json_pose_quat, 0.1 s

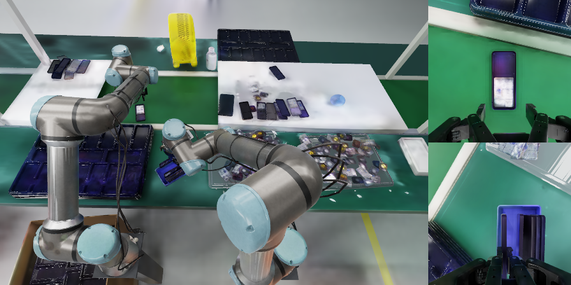R 386 131 118, 21 17 -96, -76 -59 -27, 9. L 786 374 66, -1 0 -100, -24 97 0, 67. Camera -161 -42 1039, 57 -2 -82, 1 -100 3
{"right": {"position": [0.386, 0.131, 0.118], "rotation": [0.123, -0.890, 0.435, -0.059], "gripper": 0.009}, "left": {"position": [0.786, 0.374, 0.066], "rotation": [0.004, 0.123, -0.992, 0.000], "gripper": 0.067}}

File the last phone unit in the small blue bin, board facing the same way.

{"right": {"position": [0.384, 0.130, 0.118], "rotation": [0.084, -0.891, 0.444, -0.043], "gripper": 0.000}, "left": {"rotation": [0.003, 0.123, -0.992, 0.001]}}
